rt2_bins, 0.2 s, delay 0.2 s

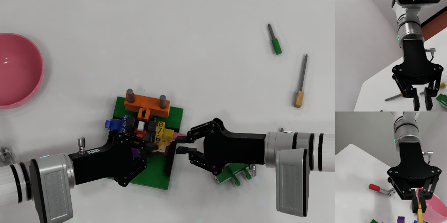R 320 -34 152, 21 93 -30, 82 0 57, 14. L 315 16 159, 23 -91 -34, -82 0 -57, 6. Camera 102 9 1035, 30 -3 -95, -9 -100 0

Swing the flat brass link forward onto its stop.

0 128 127 128 128 128 128 204 128 128 128 128 128 128 255
